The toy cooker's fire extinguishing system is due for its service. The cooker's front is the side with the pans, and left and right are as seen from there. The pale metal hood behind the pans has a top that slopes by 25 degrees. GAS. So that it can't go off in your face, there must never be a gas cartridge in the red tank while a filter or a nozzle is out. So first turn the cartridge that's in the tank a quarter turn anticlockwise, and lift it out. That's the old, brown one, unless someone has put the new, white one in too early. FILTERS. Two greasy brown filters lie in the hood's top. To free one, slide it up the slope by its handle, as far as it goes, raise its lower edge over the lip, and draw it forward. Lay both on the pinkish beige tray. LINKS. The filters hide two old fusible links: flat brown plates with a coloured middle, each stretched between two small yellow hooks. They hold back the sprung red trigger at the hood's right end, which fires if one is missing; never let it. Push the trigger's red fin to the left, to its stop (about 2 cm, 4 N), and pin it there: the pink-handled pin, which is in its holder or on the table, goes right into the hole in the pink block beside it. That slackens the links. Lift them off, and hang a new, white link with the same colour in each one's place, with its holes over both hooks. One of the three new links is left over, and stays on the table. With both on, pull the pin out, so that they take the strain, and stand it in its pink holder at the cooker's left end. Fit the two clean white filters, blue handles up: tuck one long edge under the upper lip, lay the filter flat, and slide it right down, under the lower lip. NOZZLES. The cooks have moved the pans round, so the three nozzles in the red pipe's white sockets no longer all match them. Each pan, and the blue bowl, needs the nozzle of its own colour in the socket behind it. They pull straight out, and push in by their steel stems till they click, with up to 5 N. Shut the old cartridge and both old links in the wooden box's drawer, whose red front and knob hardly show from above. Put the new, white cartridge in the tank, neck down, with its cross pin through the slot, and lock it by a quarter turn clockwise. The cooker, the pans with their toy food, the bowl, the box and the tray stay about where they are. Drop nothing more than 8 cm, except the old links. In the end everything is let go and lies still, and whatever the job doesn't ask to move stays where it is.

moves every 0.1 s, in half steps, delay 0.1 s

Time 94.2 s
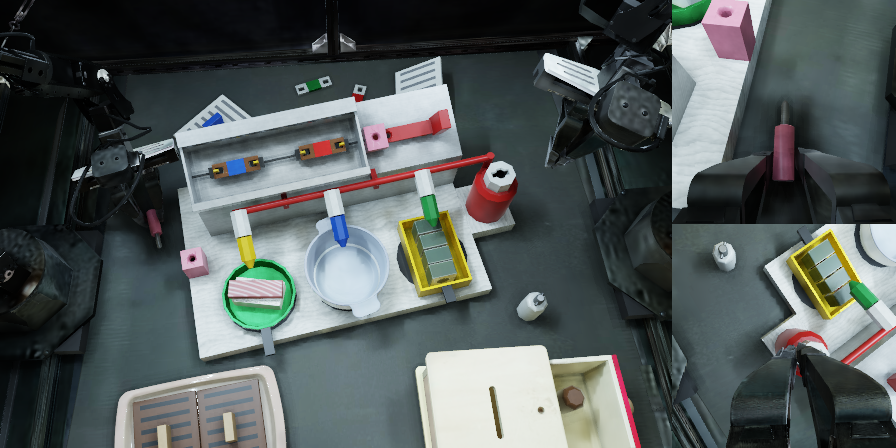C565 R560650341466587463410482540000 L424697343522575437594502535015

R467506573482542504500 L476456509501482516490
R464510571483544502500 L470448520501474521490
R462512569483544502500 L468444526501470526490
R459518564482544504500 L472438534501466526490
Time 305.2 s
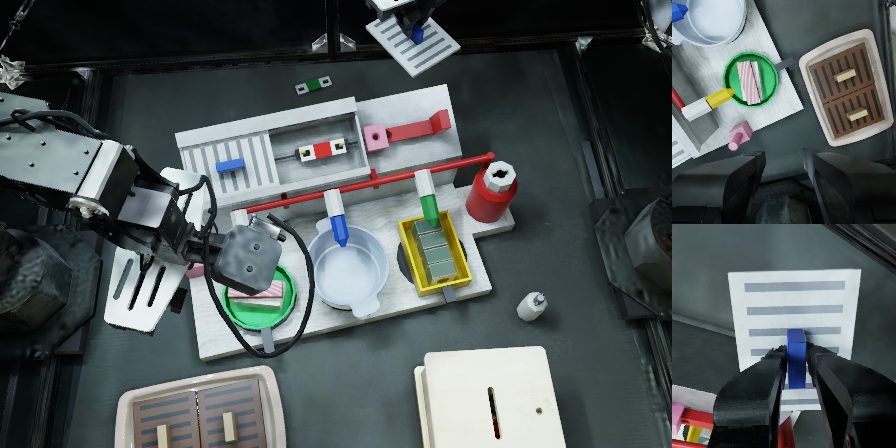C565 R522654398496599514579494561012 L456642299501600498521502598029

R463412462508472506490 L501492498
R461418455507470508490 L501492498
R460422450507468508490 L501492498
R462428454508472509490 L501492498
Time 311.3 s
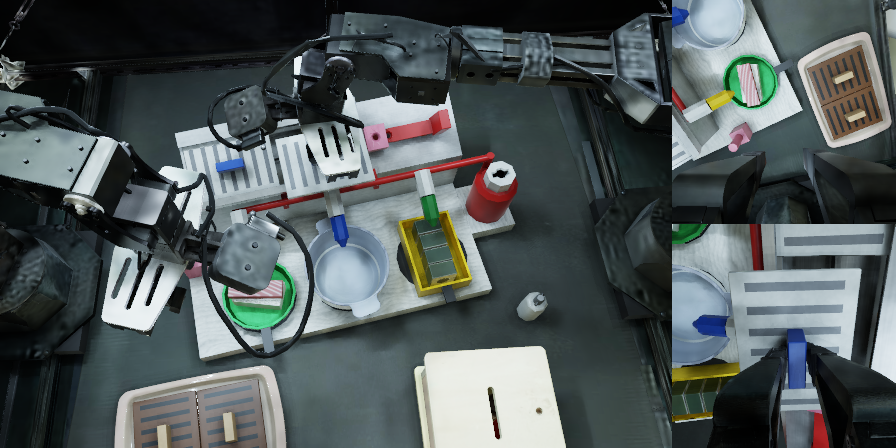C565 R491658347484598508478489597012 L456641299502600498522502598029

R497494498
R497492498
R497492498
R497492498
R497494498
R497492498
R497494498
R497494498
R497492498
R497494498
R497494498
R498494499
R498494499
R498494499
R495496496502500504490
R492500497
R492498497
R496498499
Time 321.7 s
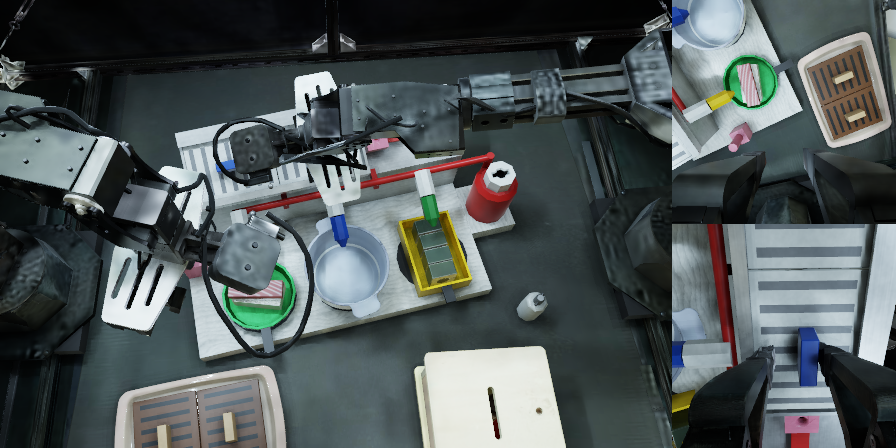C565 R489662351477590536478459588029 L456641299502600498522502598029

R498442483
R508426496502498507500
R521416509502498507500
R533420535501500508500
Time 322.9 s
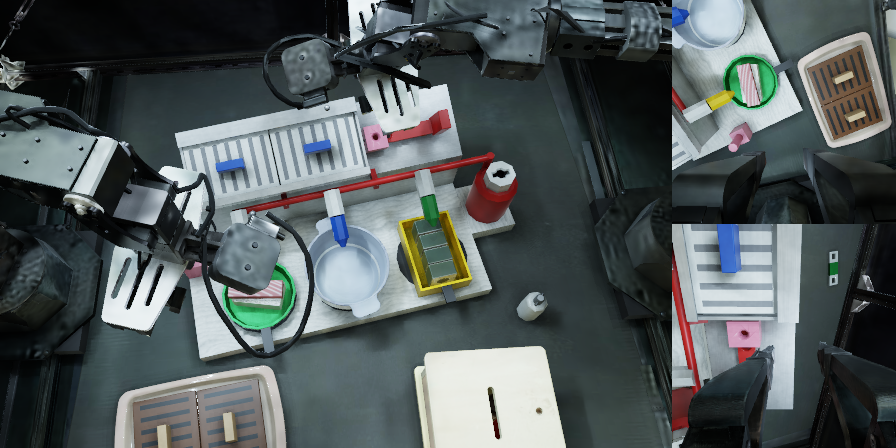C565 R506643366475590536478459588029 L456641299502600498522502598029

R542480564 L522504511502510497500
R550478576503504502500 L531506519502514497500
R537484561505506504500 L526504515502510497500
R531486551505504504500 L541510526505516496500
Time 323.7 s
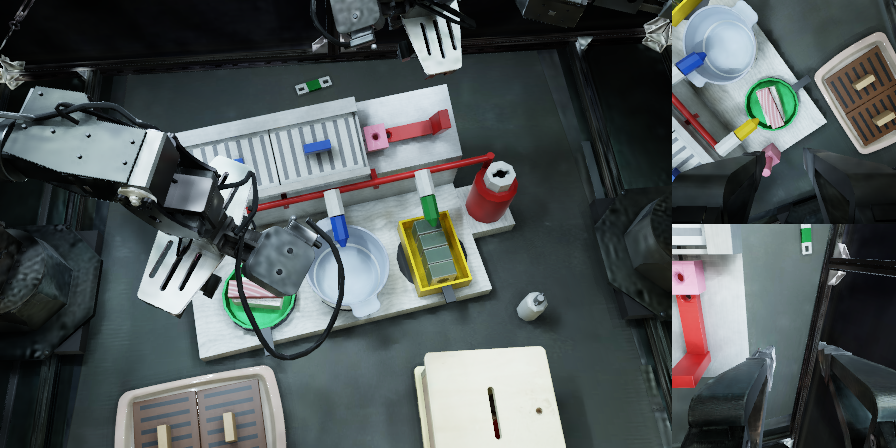C565 R517640380475590536478458588029 L469644306507600502545495589035

R505494514 L556512532506522492505
R502492511 L559512535506522492500
R502492511 L565514540508528493500
R502492511 L556512535506522495500
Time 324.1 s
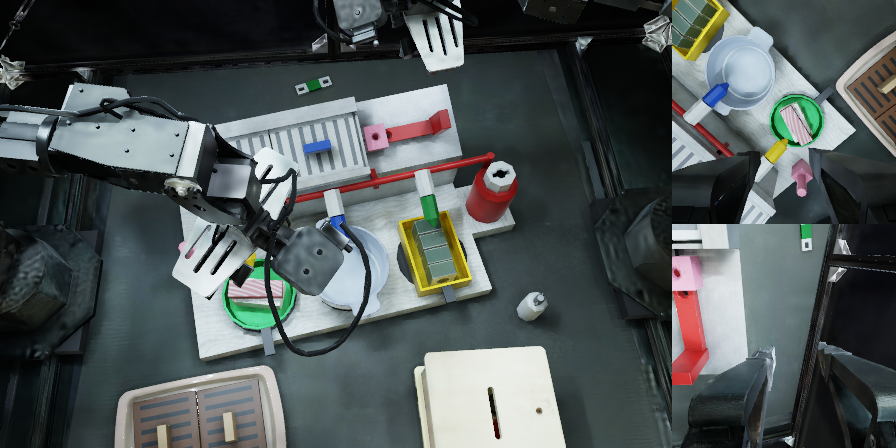C565 R517640380475590536477459588029 L478647311510599505558490581037

R500492513 L558514536506522492500
R500492513 L565516537507528490500
R502492511 L556512535506522492500
R500492510 L559514538506522492500
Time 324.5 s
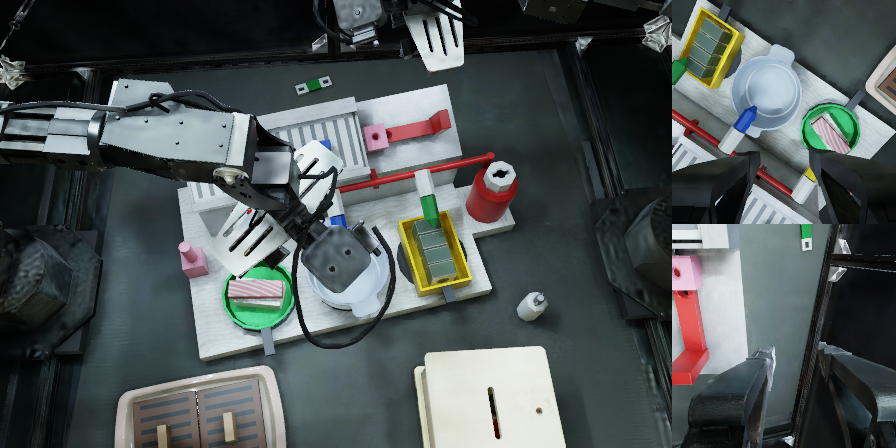C565 R517640380475590536477459588029 L488650317515599507570485570037

R502492511 L567514538507528490500
R500494513 L557512534506522492500
R502492511 L557512534506522492500
R500492513 L564514538507526490500
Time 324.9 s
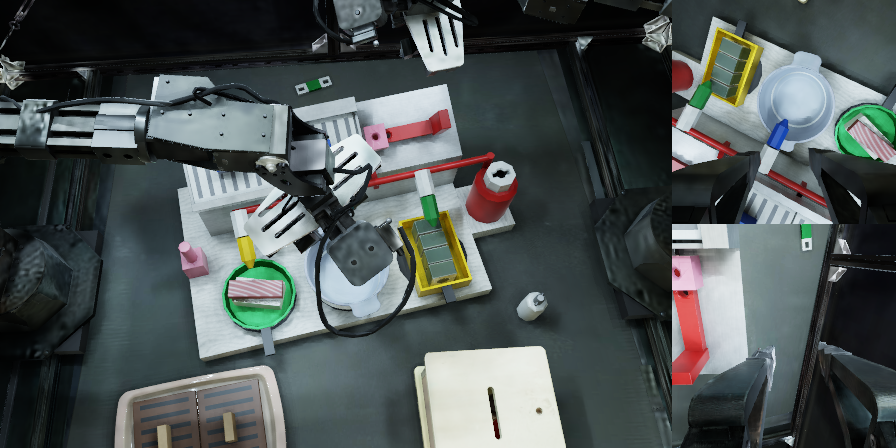C565 R517640380475590536477459588029 L498653322519598508580480557037

R502492511 L555512534504522491500
R502494511 L558512536504522491500
R502492511 L565516537507528490500
R502492511 L554512531504522491500
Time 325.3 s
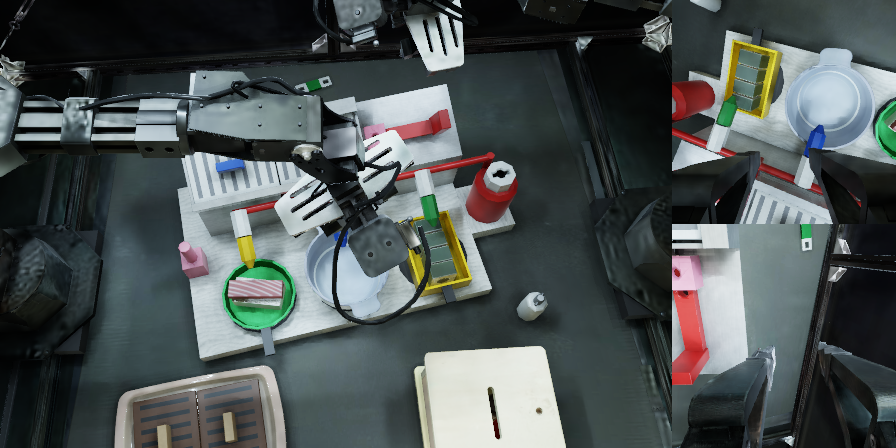C565 R517640380475590536477459588029 L508657328524597508588474540037

R502492511 L554516531504522491500
R502494511 L557516534504524491500
R500494513 L553514530504522491500
R500494507 L545514527503518492500
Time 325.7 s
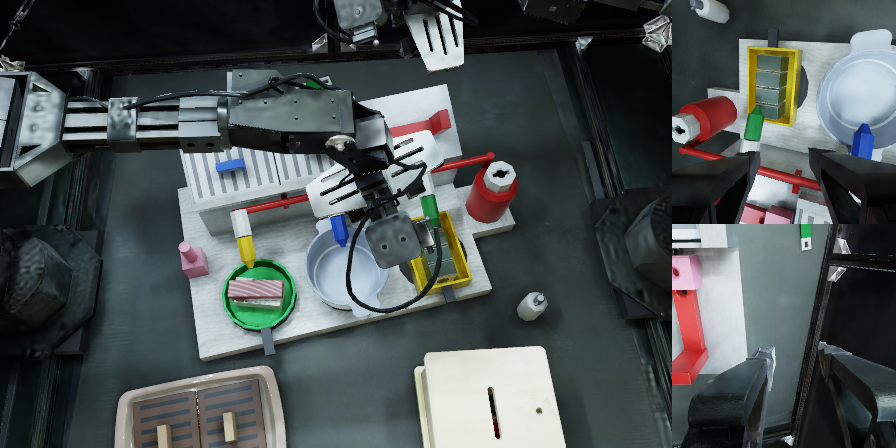C565 R517640381475590536478458588029 L518661333529595507592470524037

R500494507 L539510522503514492500
R499496504 L532508517503512492500
R499494504 L526504515502510494500
R499496504 L522500514502508494500
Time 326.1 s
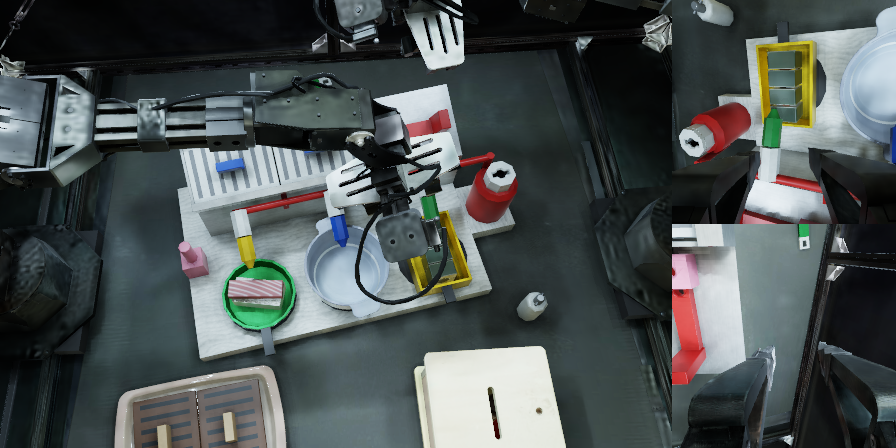C565 R517640381475590536478458588029 L523664335532595506593468516037

R499494504 L517500510501506496500
R499494504 L514500511501504496500
R499496504 L514502508499506494500
R499496504 L514502508500506493500
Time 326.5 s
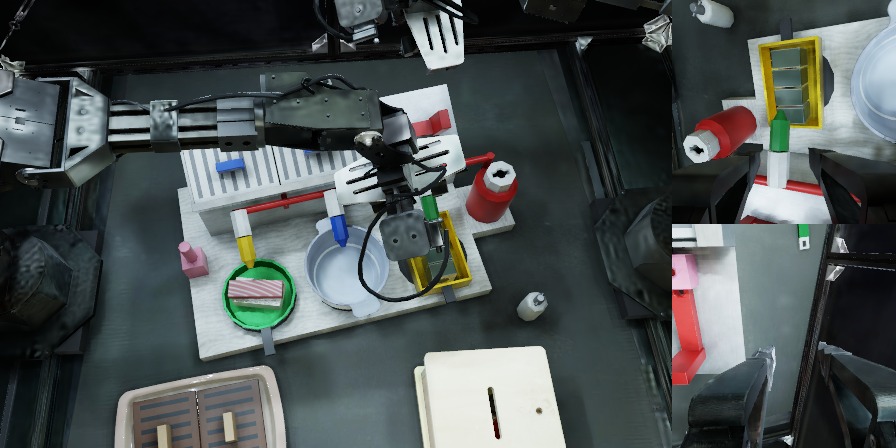C565 R517640381475590536478458588029 L525666336534594506593466510037

R499496504 L513502510501504496500
R499496504 L507500508
R499496504 L504498505
R498494503 L502492507
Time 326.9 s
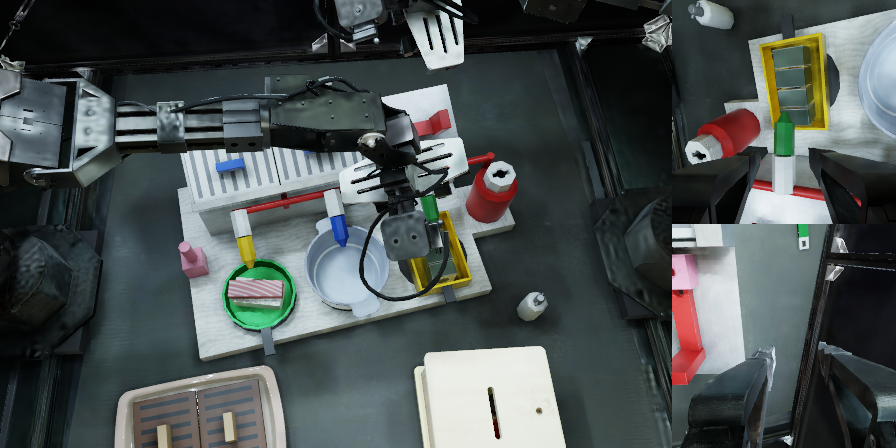C565 R517640382475590537478458588029 L526668336534594505594466509037

R500496503 L504490505
R499496502 L502490507
L502490507
L502490507
L502488504
L502490507
L502490504
L503490502
L503488502
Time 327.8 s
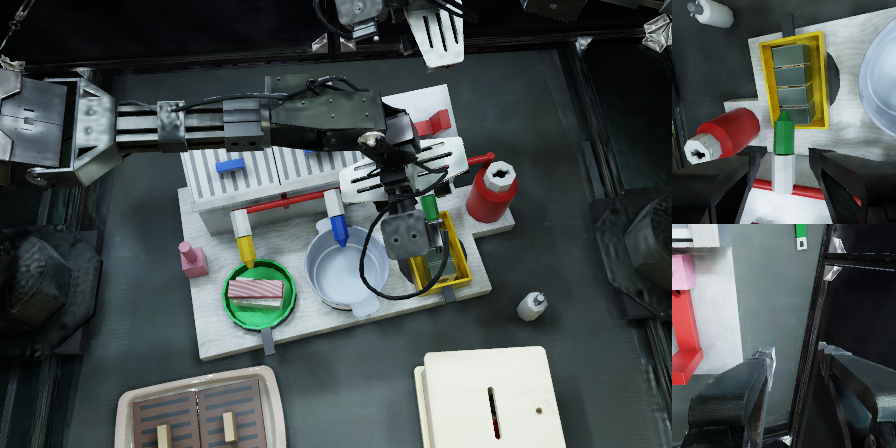C565 R517639382475589537478458588029 L526667337534594505593465509037

L503490502
L502492501
L502490504
L500494503
L500494500
L500494500
L500494500
L500494500
L500494500
L500496500
L500494500
L500494500
L500494500
hold
L500496500
L507516500
L513538502500502497500
L519554505
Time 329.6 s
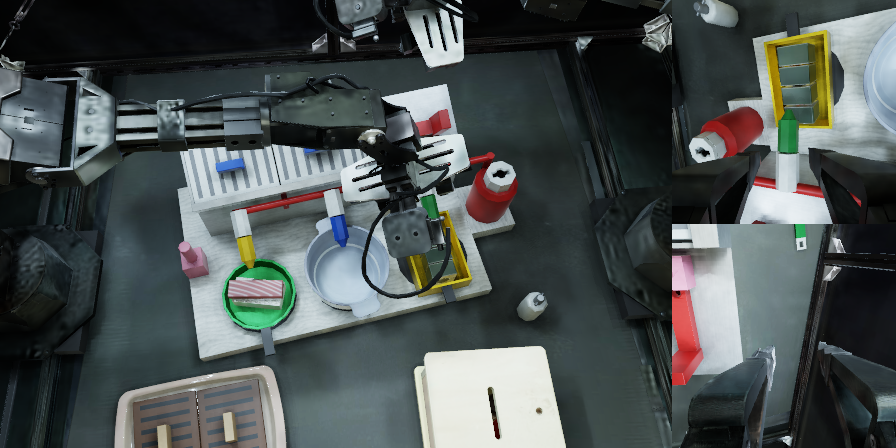C565 R517639382475589537479458588029 L528667337537593505592462509037

L516576502
L509572502500498507500
L504562501500498507500
L502544501499500504463
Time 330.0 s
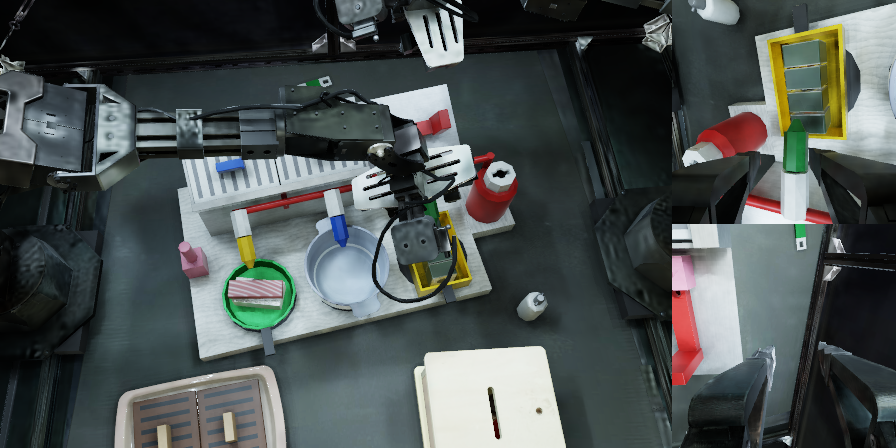C565 R517639382475589537479458588029 L531675338537593505592463508037

L500530497499500504463
L503520502500500500477
L504516501501502498480
L503516500500500500480
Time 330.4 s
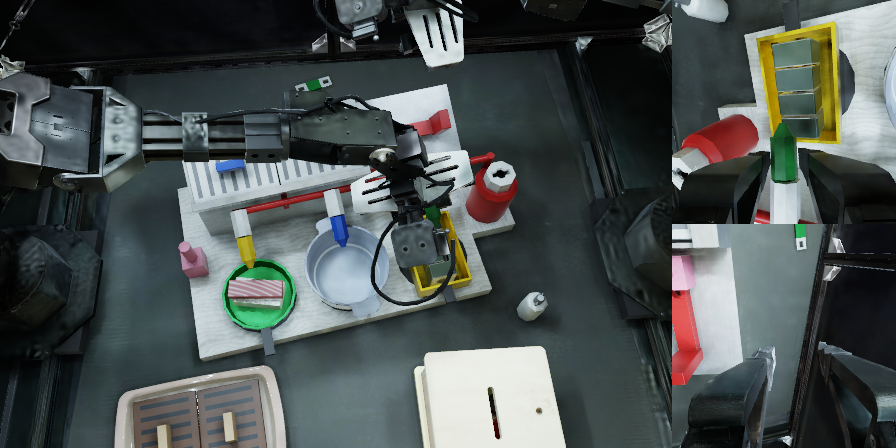C565 R517639382475589537479458588029 L530677338535593505593465509021

L503516500500500500480
L503516500
L504516501
L503516500
L504516501
L504516501
L504516501
L505516476500504500490
L507512455500508500490
L507514438500510500490
L510518420499514502490
L510518417497514500490
L513516404497516500490
L514518392497518500490
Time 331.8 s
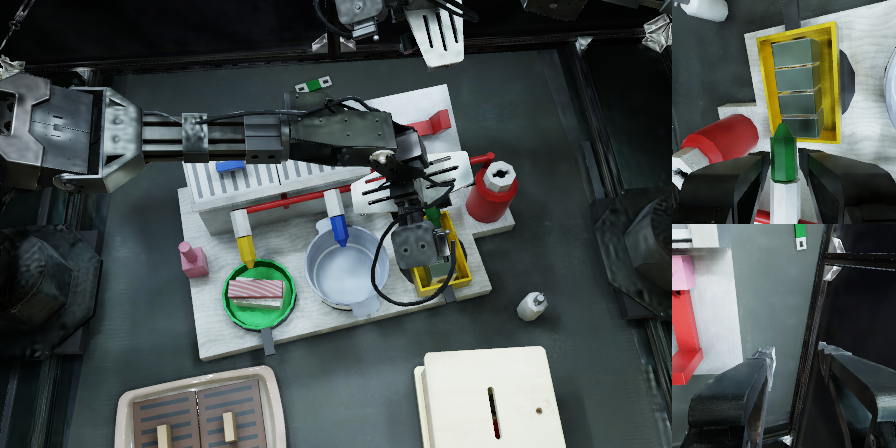C565 R517639382475589537479458588029 L530677338535593506593465509021

L513518390494520501490
L514518392494520501490
L511514413497514500490
L505516471
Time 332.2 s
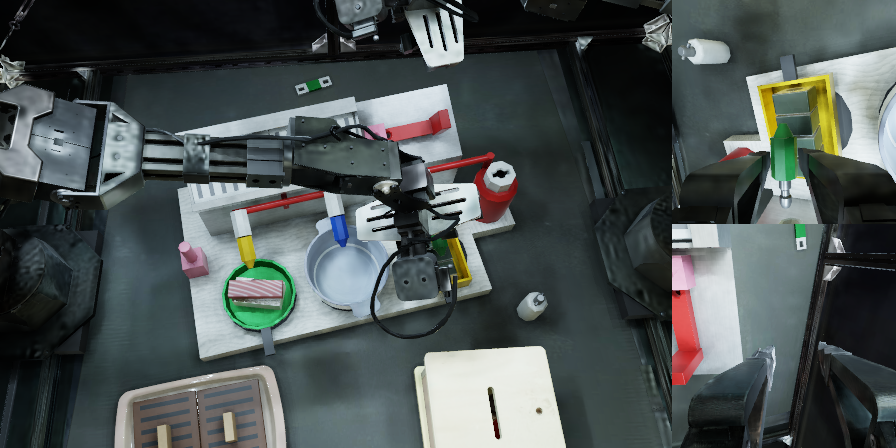C565 R517639382475589537479458588029 L532677322536593500593464500021

L502520507502494501490
L501524518502490501490
L501522518502490501490
L497526518500492503490
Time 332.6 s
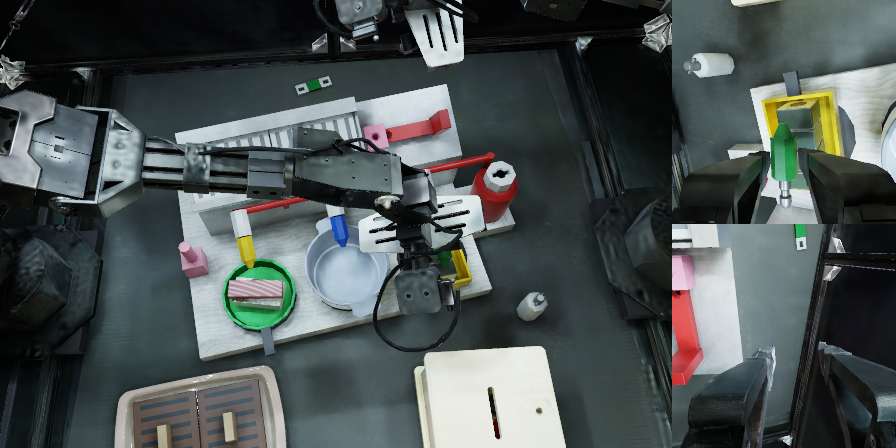C565 R517639382475589537479458588029 L533678324537593502593463503021

L495524516500492503490
L495524519499492504490
L493528520501494506490
L492528517501494506490
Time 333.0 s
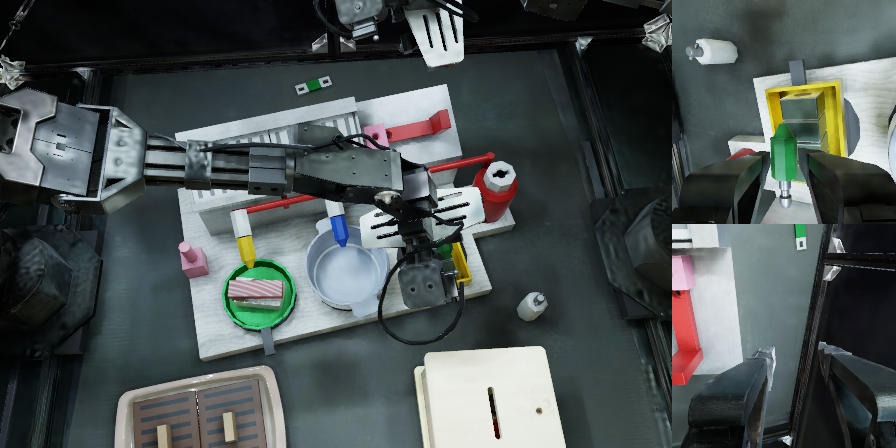C565 R517639382475589537479458588029 L533678327538593504592462507021

L493524512499494504490
L494524505499496504490
L494522501
L494522501
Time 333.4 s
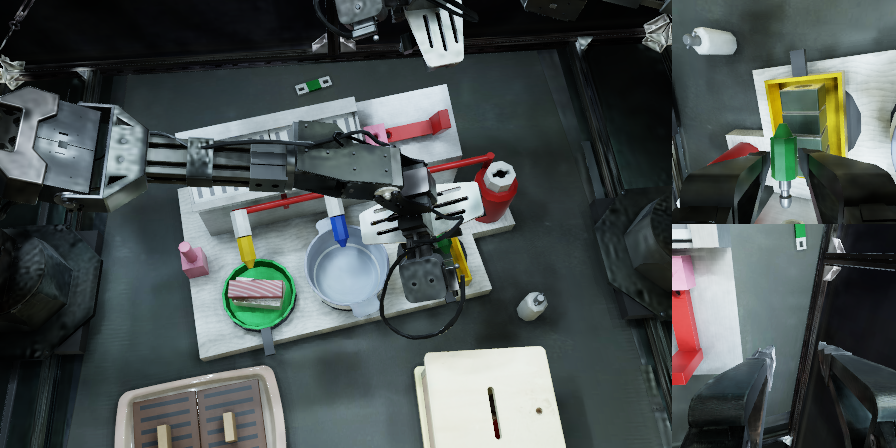C565 R517639382475589537479458588029 L533678328538592505592462508021

L493522500
L494522501
L493524500
L494522501
L493524500
L494524498
L493524500
L493522500
L494522498
L493522500
L481516478500500507490
L471508458500500507490
L451492445500500507490
L440470437
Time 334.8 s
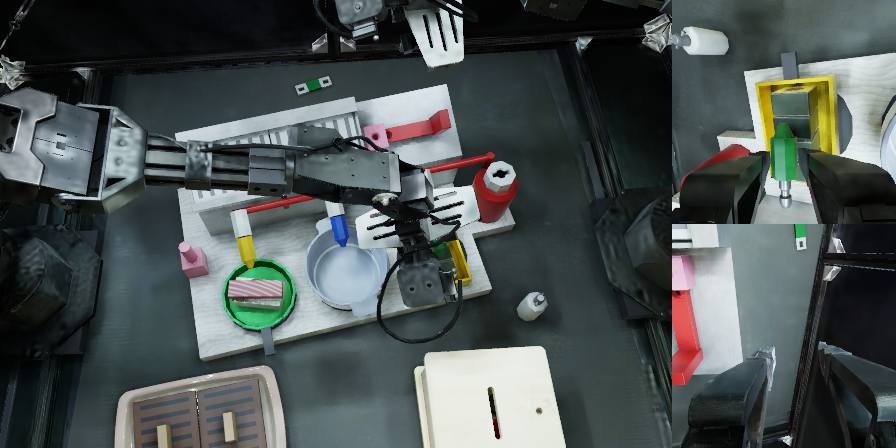C565 R517639382475589537479458588029 L530679325535593505593464510021

L438462443
L433466452500500503490
L428470456
L427472457
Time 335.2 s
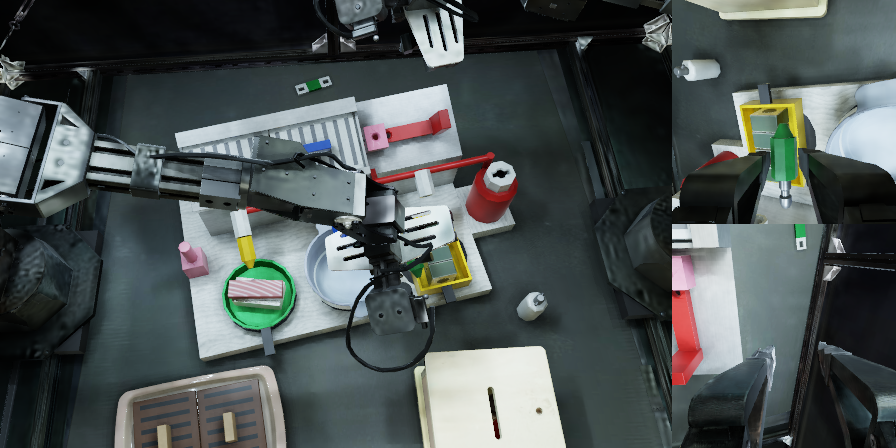C565 R517639382475589537479458588029 L518671315535593505593464510021

R494500491502494501500 L424476458499502504490
R489498482503488500500 L421480458
R486502472504482498500 L423482459
R480506460504478495500 L420486460
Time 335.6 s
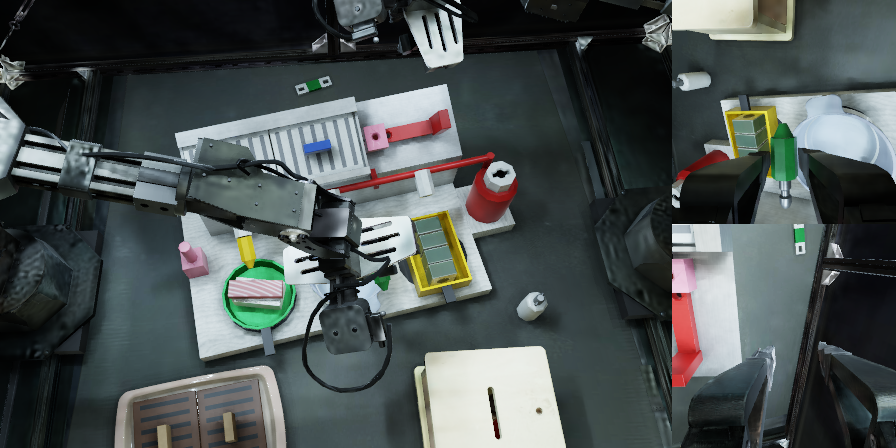C565 R515639380473589537474456586029 L508665309535593504593464510021

R476506452504474495500 L417490460
R473510449505472494500 L419494461502500507490
R472512451505472494500 L418500463502500507490
R472514451505470494500 L416502462501500506490
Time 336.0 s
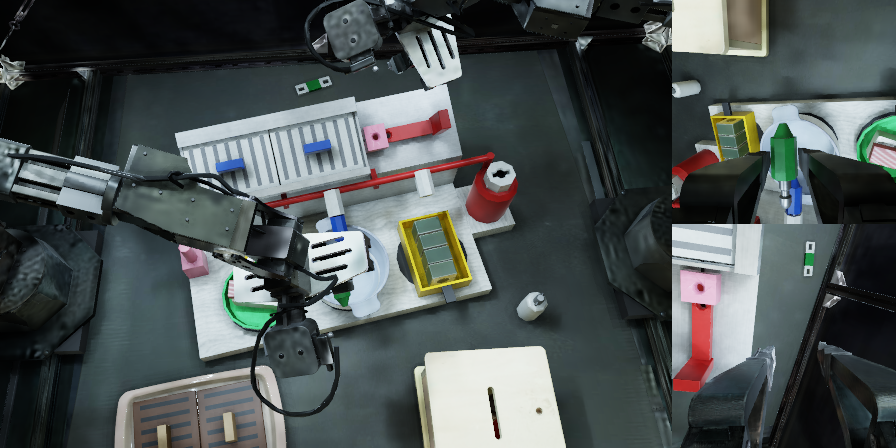C565 R510638371468588535458454578029 L493660302535594504593465510021

R470516450505472494500 L417504464
R469520451505472494510 L415510466504502505490
R469520449505470494510 L414514465504502505490
R467518450505470494506 L415518466504502505490
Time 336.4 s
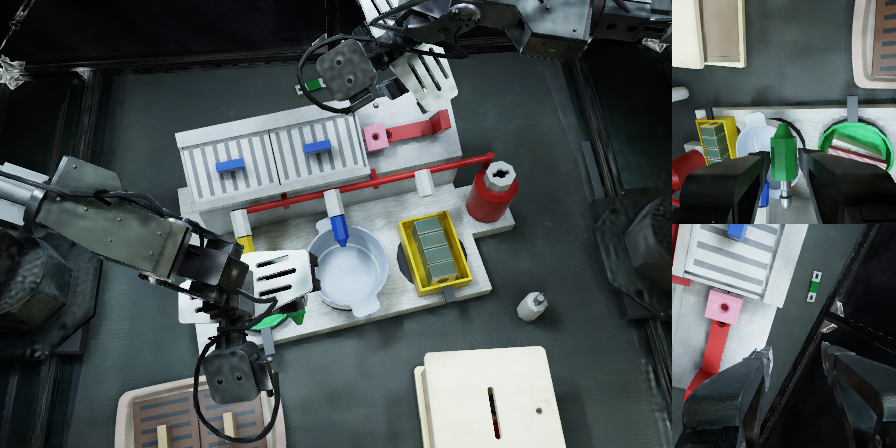C565 R506639364465588532446453570037 L481658296536593504593464510021

R466518452505472494500 L415520466504502505490
R465516451505472494500 L416526469504502505490
R465516451505472494500 L416528469504502505490
R464518448505472494500 L416532469504502505490
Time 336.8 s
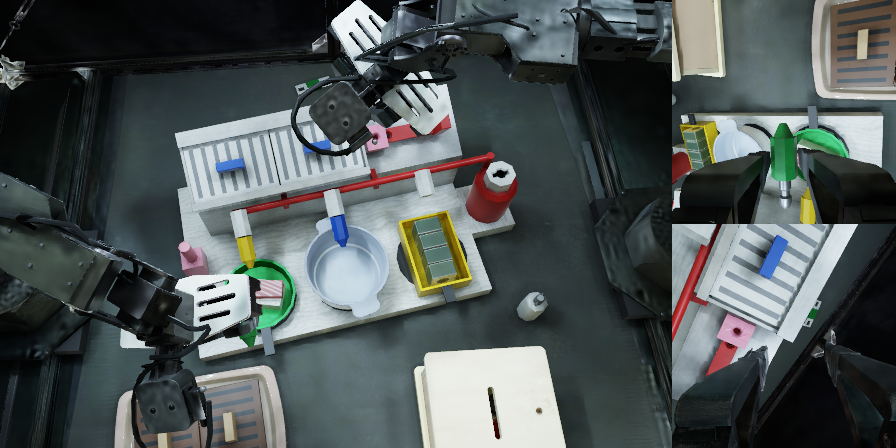C565 R500641356463588529433453557038 L468658290537593503592463510021

R463518447505470494500 L416538472504502505490
R465518451504472495500 L423540476505502506490
R460520444505468496500 L433542479505502506490
R454522438506462495500 L439542484506502505490
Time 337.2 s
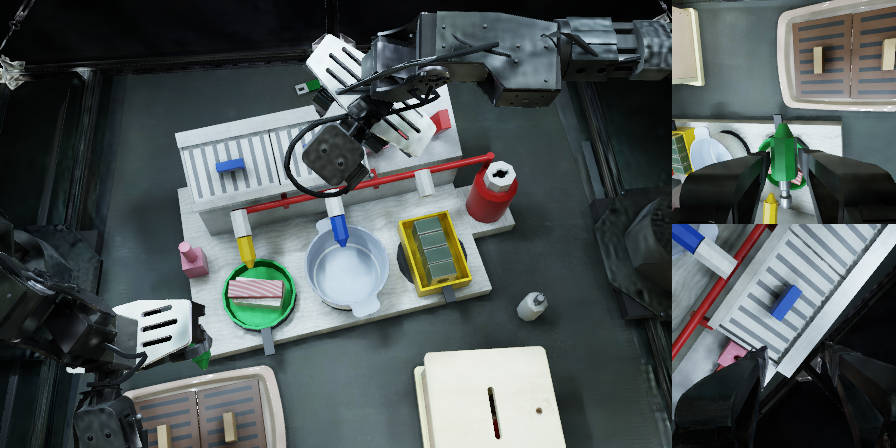C565 R494644348461588525422453543038 L455661285537593502592463511021

R449530429508458493500 L459536491506502505490
R449532429506458492500 L478528499506502505490
R448534433508458493500 L492524504506500505490
R448536436508460493500 L494524505506500505490
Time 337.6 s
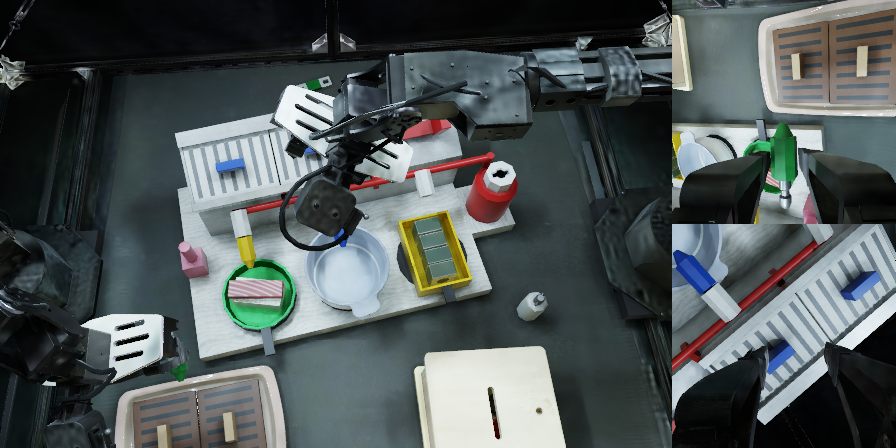C565 R484649336459589518412456515038 L451663283537593502592463510021

R449542439508460493500 L494524505505500506490
R449544441506458492500 L495522504506500505490
R452550451505460494500 L495522504505500506490
R457546457504466495500 L492524504507500508490
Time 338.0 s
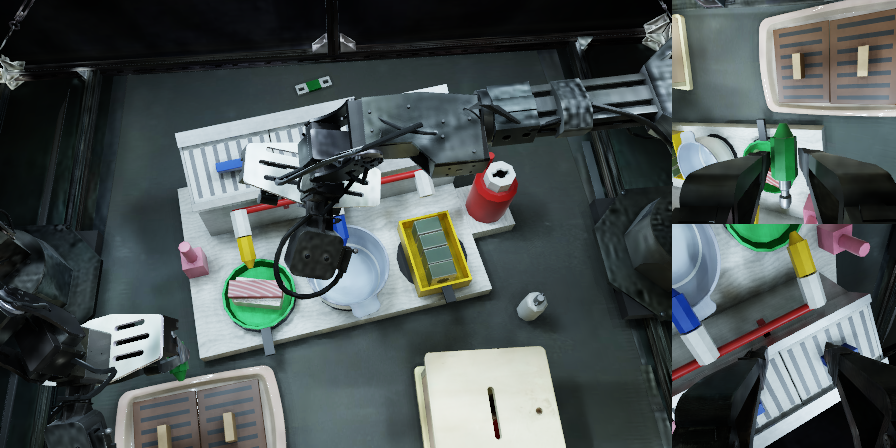C565 R477656328459590512409459493038 L451663283537593502592463510021

R467538467505474496500 L494524505507500508490
R475534476505478496500 L495524504506502505490
R479530481502480497500 L495524504506502505490
R482530487502484497500 L495522504506502505490
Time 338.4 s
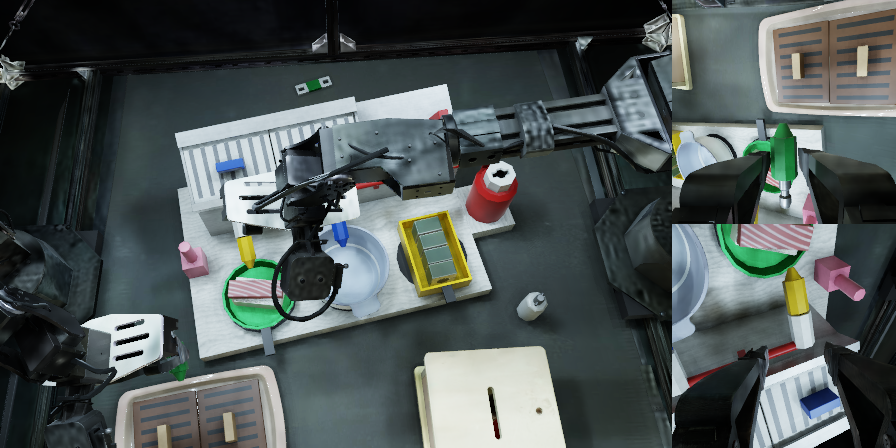C565 R472662324459591509410462478038 L451663283538593502592463510021

R486524489501488498500 L494522505507500508490
R489520492501490498500 L494524505507500508490
R490514493501492498500 L495522504505500506490
R492514497500492497500 L495522504506502505490
